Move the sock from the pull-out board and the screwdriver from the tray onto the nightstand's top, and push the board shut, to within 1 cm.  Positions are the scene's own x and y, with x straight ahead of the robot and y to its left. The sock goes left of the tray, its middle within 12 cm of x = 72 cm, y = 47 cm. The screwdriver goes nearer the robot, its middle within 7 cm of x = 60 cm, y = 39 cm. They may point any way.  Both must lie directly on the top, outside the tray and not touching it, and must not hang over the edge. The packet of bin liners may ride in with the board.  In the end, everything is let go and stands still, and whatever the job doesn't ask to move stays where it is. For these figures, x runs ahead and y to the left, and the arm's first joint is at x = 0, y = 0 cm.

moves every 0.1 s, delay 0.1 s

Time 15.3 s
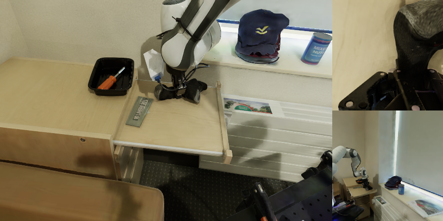C542 R520630416511599511476492597026e564487339

hold
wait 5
R500489499
R500478499
R501458499
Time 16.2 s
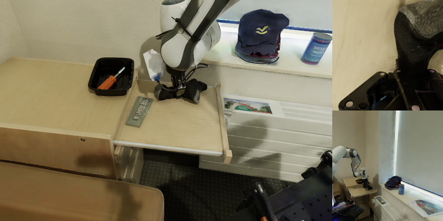C542 R519630417511599511477492597026e563486339

R501439498
R499424493499494500490
R497416488499488499490
R490423482500481499490
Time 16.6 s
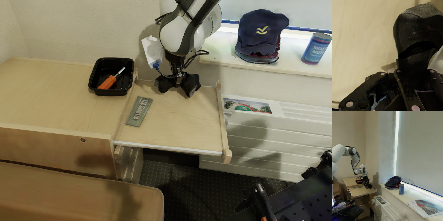C542 R517617420510598514475488596026e565480336

R485433479500477499490
R479448476500476498490
R475459477500476498490
R471469478500477498490
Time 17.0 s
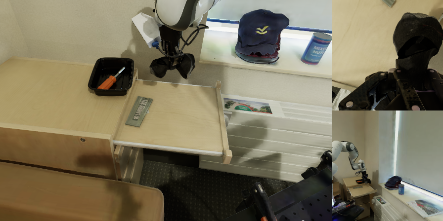C542 R510598417506598520457485589026e568469329

R468474480501477498490
R466479481501477498490
R463481483502476498490
R460484485502476499490
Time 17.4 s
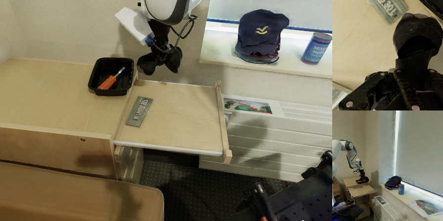C542 R499593412502597523438484577025e568466326

R457486488503476499490
R455489491503476500490
R454492493503476500490
R452496494503476500490
